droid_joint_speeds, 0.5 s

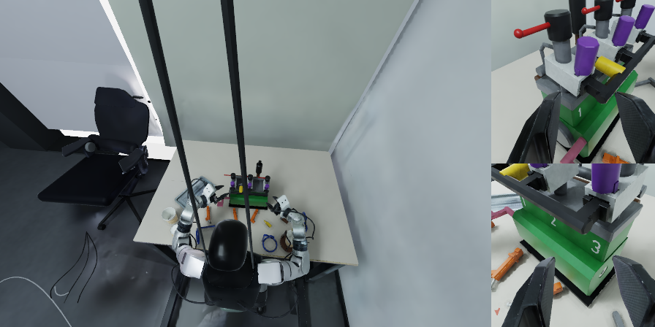R joints -26 -46 -14 -14 34 46 45, 342 -152 167, 68 67 -31, 71 -71 2, 45. L joints -40 41 7 -17 -32 49 -39, 355 86 212, 65 -74 -18, -76 -65 -7, 44. Camera -124 -46 1026, 63 4 -77, 9 -100 2

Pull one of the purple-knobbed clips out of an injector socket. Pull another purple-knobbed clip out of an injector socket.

[-0.22, -0.09, -0.12, 0.11, 0.04, -0.06, 0.10, 0.47, -0.09, -0.03, 0.03, -0.19, -0.04, 0.24, 0.20, 0.47]
